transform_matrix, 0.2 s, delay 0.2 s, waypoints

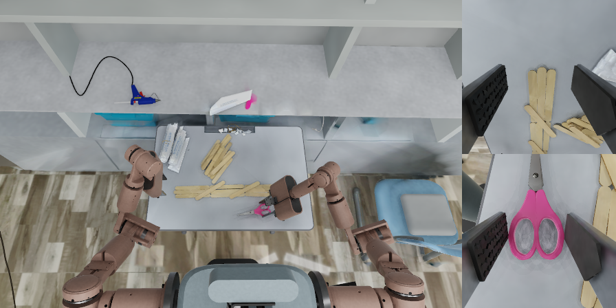R 354 -117 44, -9 49 -86, 99 16 -1, 52. L 435 301 103, 0 -10 -99, 100 3 0, 59. Camera 27 51 1311, 42 -2 -91, -1 -100 2
right matrix: -0.137 0.987 -0.089 0.354 0.854 0.163 0.494 -0.117 0.502 -0.009 -0.865 0.044; gripper: 0.052
left matrix: -0.030 1.000 0.003 0.435 0.994 0.030 -0.103 0.301 -0.103 0.000 -0.995 0.103; gripper: 0.059

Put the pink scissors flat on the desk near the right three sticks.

right matrix: -0.140 0.987 -0.085 0.358 0.853 0.163 0.495 -0.117 0.502 -0.003 -0.865 0.025; gripper: 0.045
left matrix: -0.028 1.000 0.008 0.435 0.993 0.029 -0.111 0.301 -0.111 0.005 -0.994 0.103; gripper: 0.060
